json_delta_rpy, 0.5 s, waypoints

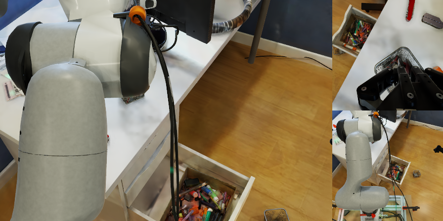R 651 43 139, -38 0 -92, -2 100 1, 10. Camera -94 -152 900, 62 6 -78, 10 -99 0

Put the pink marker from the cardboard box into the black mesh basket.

{"arm": {"position": {"x": 2.8, "y": 0.4, "z": -48.3}, "rotation": {"roll": -0.2, "pitch": -1.4, "yaw": -0.1}, "grip": 0.00}}
